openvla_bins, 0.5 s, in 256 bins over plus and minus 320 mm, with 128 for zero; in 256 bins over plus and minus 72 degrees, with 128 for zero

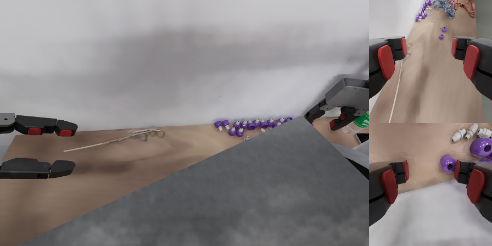R 679 2 880, 2 48 88, -97 -19 13, 106. L -338 73 517, 77 16 62, 24 83 -50, 106. Base. Head -25 55. Camera 778, -1 -55 -84

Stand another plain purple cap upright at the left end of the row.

125 130 130 126 127 127 255 128 128 128 128 128 128 254 128 128 128 128 128
